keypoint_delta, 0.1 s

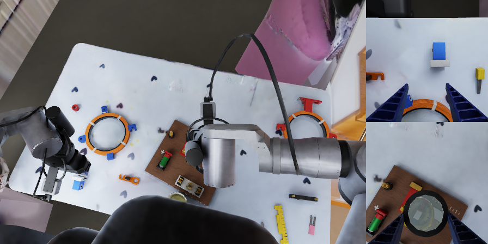R 73 726 243, -2 87 50, 100 0 4, 60. L -353 807 139, -4 97 -22, -98 1 21, 55. Camera 915, 0 93 37, 100 0 0

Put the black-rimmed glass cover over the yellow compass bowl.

R493499497543500502460500498 L488502496496500500504500498
